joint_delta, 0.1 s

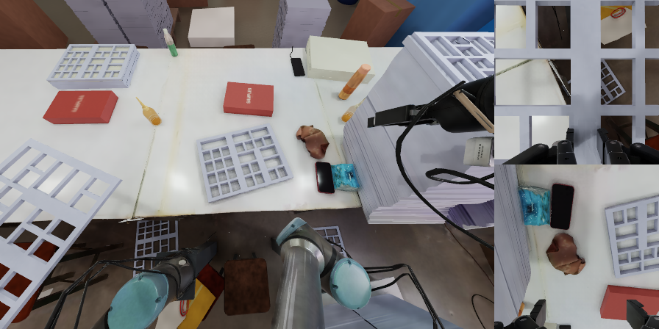R joints 44 -126 110 -95 -71 -42, 374 -352 1159, 48 -3 -88, 2 100 -2, 87. L joints 138 -99 103 -95 -90 -16, 188 684 1022, 0 0 -100, -90 44 0, 28. Camera 167 7 1436, 38 -5 -92, -6 -100 3

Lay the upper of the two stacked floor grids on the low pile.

L415491441567501474472
